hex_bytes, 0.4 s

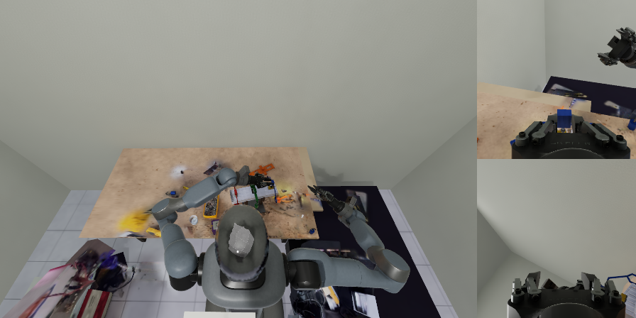R 375 943 546, -79 -39 47, -13 86 49, 63. L 171 1001 613, 86 48 18, 21 0 -98, 22. Camera 1254, -2 78 62, 100 3 0

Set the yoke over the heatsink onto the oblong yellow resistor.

7BF9666355DE8EC79261378D8018398127E8807FFF
